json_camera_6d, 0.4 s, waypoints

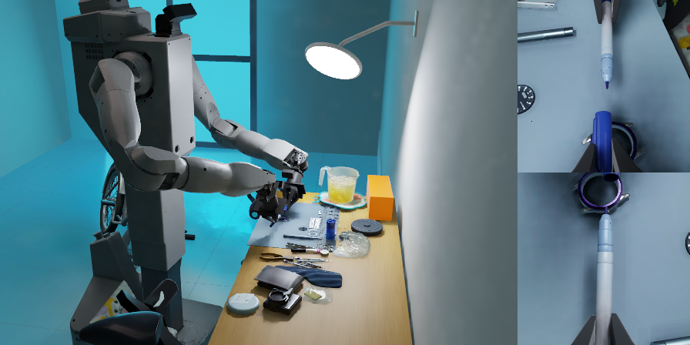R 57 166 1943, 19 63 75, 94 10 -33, 10. L 104 127 2057, -27 80 -53, -94 -11 32, 10. Camera 875, 0 -94 -34
{"right": {"position": [0.057, 0.166, 1.943], "rotation": [0.284, -0.767, 0.576, 0.939, 0.102, -0.328], "gripper": 0.010}, "left": {"position": [0.104, 0.127, 2.057], "rotation": [-0.199, -0.590, -0.782, -0.942, -0.107, 0.319], "gripper": 0.010}}

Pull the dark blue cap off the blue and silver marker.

{"right": {"position": [0.052, 0.183, 1.943], "rotation": [0.294, -0.757, 0.583, 0.938, 0.112, -0.328], "gripper": 0.000}, "left": {"position": [0.119, 0.127, 2.097], "rotation": [-0.198, -0.586, -0.786, -0.943, -0.106, 0.316], "gripper": 0.000}}
